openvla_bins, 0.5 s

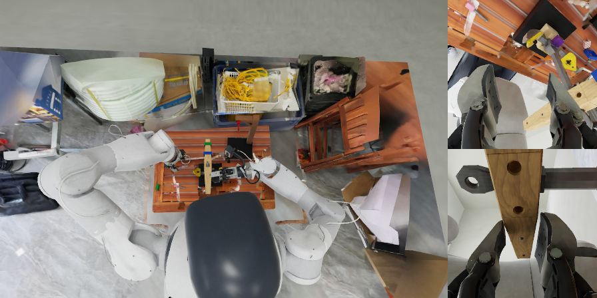R -53 119 1112, -99 12 -4, 0 30 95, 31. L -196 60 1113, 16 29 94, 75 -66 8, 49. Camera 1325, 0 -30 -95

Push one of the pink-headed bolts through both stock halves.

128 128 128 128 128 128 27 92 161 163 109 131 87 101
